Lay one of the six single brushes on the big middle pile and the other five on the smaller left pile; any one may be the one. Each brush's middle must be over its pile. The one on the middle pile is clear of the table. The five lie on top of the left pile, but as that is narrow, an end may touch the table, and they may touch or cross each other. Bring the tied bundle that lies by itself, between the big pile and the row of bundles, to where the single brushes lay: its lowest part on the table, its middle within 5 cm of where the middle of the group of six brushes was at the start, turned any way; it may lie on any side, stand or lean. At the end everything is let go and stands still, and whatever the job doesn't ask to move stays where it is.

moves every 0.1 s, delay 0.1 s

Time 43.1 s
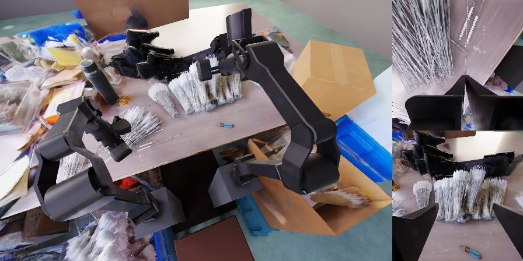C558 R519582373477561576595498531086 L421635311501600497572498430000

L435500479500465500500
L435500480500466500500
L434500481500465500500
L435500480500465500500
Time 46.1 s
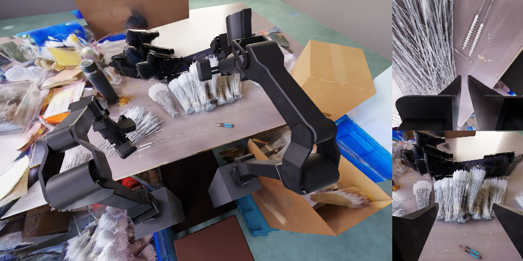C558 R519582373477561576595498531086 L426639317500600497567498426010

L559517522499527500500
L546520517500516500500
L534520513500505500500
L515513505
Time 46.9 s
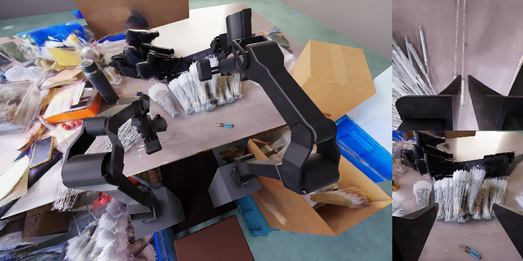C558 R519582373477561576595498531086 L449647326500600497543498410010

hold
L501508500
L501515501
L501516500
L500512499
L499509500
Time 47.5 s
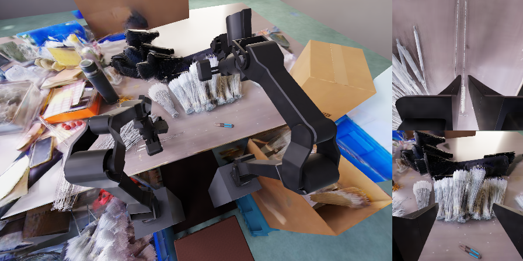C558 R519582373477561576595498531086 L449652326500600497543498410010

L500507499
L500503500500500501490
L500501499500500501490
hold
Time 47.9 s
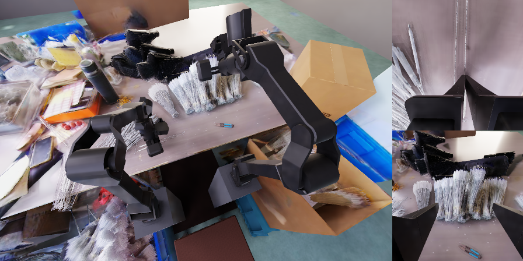C558 R519582373477561576595498531086 L449654326499600497542498409000

hold
hold
L500495500
L500489500
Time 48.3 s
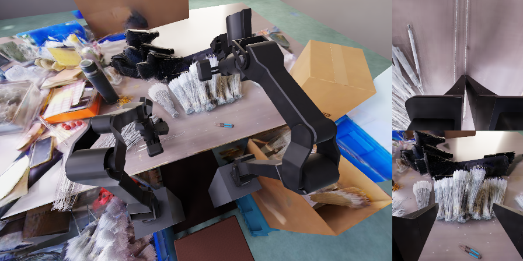C558 R519582373477561576595498531086 L449654326499600498542498409000

L500478501
L500472500
L500481501
L500494500
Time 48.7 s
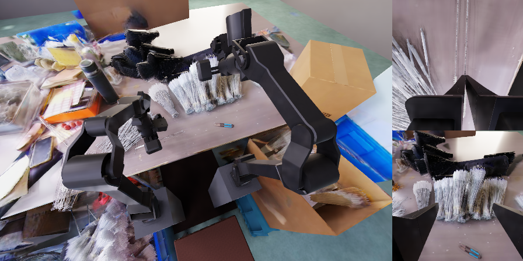C558 R519582373477561576595498531086 L449646326499600497542498409000

hold
hold
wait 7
L488487496
L476474491
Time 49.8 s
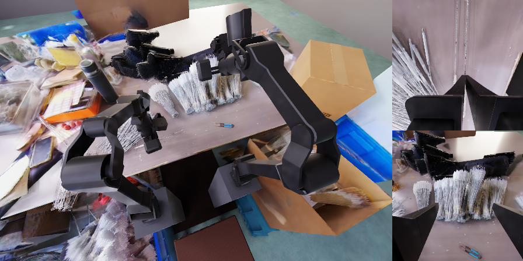C558 R519582373477561576595498531086 L449644326499600498543498410000

L458472484500487500500
L447477479500475500500
L440488477500467500500
L439496476500467500500
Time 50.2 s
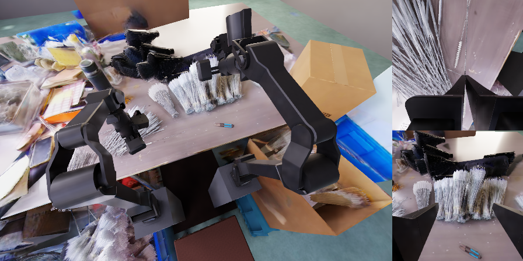C558 R519582373477561576595498531086 L431635319500600497562498422000

L439500475500467499500
L438500475500466500500
L438501476500466500500
L439501476500467500500
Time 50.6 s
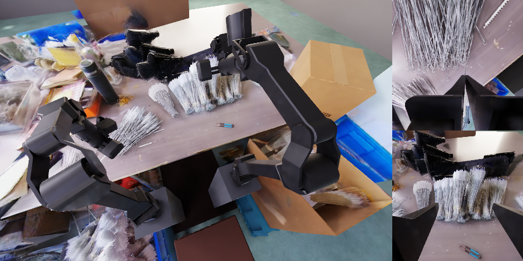C558 R519582373477561576595498531086 L407634309501600498591498458000

L438501476500467500500
L437500476500466500500
L441511477500471499500
L444521477500476500500
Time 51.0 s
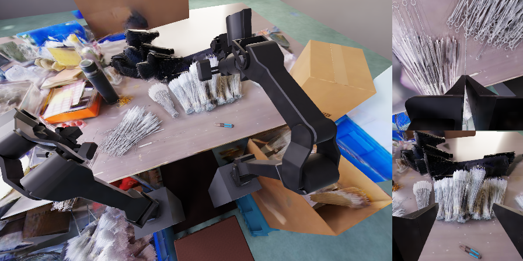C558 R519582373477561576595498531086 L383635299502600498600498503000

L463528484499488500500
L477528492500496500500
L492518498
L498507498
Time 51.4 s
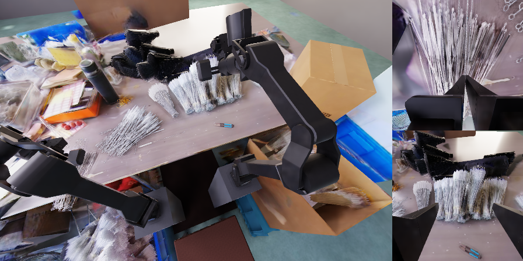C558 R519582373477561576595498531086 L369646293502600498598498519000

hold
hold
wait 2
L500499500500500500514
L500496501500501500511
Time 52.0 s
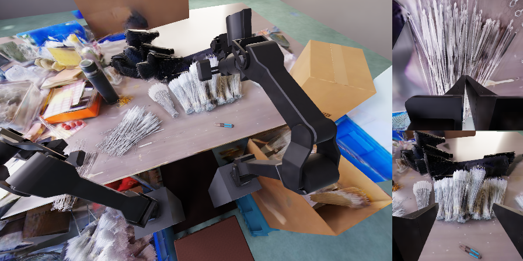C558 R519582373477561576595498531086 L369646293503600498598498519001

L515484507500504500509
L530474514500506500500
L549480522500520500500
L562491526500532500500
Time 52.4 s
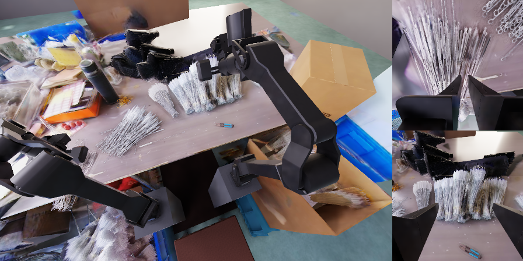C558 R519582373477561576595498531086 L377640297502600498599498511009

L568500529500538500500
L568501530500538500500
L567502530500537500500
L568502529500538500500
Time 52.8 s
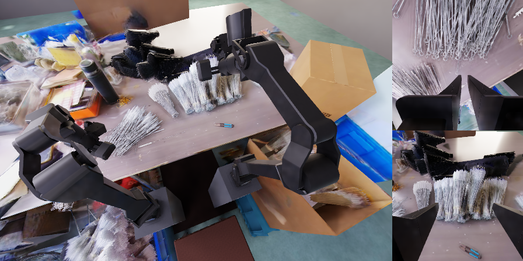C558 R519582373477561576595498531086 L403638309501600497592498462009

L568502530500538500500
L568502530500538500500
L566508529500537500500
L565515528500536500500
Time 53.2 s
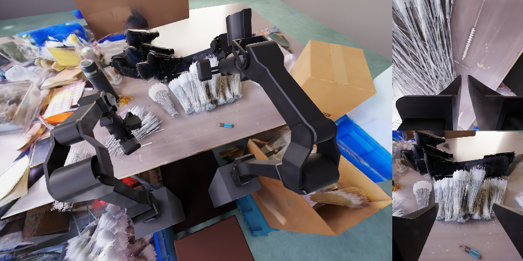C558 R519582373477561576595498531086 L430639321500600497560498420009

L551520522500521500500
L540523517500507500500
L519514508
L506505502
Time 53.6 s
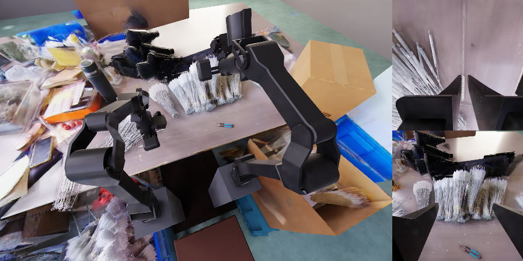C558 R519582373477561576595498531086 L449647330499600498538498407009

hold
hold
hold
hold
